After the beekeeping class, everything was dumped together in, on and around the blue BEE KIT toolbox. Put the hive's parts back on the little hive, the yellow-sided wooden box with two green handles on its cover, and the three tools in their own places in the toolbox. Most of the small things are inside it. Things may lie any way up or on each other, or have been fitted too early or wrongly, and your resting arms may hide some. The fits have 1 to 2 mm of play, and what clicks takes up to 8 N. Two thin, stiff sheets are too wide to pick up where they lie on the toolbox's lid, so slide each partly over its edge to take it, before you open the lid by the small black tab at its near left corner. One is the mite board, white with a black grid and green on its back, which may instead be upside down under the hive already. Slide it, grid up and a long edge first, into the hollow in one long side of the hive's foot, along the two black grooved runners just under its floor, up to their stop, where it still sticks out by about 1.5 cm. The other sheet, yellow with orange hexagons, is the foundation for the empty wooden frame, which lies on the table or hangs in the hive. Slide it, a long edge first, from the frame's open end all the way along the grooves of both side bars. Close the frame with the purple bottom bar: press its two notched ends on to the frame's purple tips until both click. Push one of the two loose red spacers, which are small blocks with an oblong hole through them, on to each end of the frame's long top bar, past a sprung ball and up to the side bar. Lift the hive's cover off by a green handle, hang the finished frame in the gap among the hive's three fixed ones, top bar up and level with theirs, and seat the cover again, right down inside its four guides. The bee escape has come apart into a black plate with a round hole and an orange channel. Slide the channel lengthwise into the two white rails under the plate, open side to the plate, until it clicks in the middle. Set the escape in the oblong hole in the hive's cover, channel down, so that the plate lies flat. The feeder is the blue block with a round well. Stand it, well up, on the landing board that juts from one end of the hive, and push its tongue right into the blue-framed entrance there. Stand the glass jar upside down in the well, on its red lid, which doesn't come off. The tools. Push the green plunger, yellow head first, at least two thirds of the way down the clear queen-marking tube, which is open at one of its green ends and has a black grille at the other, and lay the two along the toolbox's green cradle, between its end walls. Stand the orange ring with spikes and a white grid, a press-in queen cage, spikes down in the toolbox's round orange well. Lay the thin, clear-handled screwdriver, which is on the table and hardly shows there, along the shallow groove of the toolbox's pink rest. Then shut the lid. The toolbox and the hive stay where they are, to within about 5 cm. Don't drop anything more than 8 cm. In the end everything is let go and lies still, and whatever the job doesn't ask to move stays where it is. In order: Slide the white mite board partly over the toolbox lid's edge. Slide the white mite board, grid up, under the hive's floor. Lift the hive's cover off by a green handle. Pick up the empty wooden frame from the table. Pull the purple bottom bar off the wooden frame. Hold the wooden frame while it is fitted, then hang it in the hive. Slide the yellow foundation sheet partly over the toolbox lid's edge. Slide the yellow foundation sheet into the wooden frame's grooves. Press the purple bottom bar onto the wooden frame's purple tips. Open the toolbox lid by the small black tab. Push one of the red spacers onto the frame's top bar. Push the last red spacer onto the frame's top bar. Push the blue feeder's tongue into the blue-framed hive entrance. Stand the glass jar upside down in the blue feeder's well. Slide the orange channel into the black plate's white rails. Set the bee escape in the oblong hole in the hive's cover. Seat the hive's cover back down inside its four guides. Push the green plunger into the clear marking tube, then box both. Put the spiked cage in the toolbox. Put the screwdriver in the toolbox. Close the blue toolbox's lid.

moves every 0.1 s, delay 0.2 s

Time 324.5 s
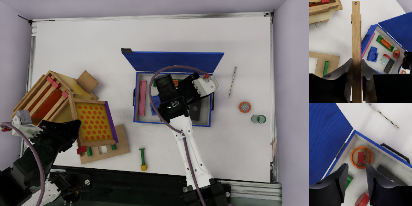C582 R521693284565560547550512414033 L421645250497567574578455544014

R510518500494504500500
R509517499495503500500
R508517498496502499500
R507517498496502499500
